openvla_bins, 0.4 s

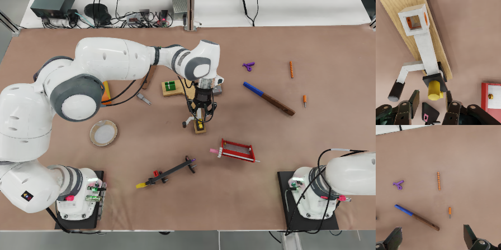R 572 -437 609, 7 30 95, 99 11 -10, 85. L 61 -35 904, -7 78 63, 99 12 -4, 40. Camera 934, -1 -35 -94

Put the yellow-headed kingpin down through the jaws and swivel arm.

128 128 128 128 128 128 255 128 128 128 128 128 128 122
